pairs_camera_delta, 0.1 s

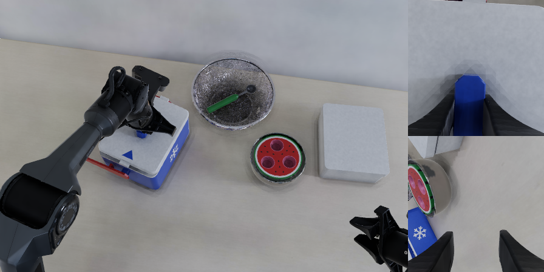R 327 198 857, -49 -17 86, 32 88 36, 40. L -136 -27 945, 1 24 97, 91 40 -11, 24. Camera 963, 0 -46 -89

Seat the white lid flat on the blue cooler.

R: position x=+0 y=+0 z=+0 grip=+1 | L: position x=+1 y=+6 z=+12 rotation rx=+0.6 ry=+3.5 rz=-1.2 grip=-24
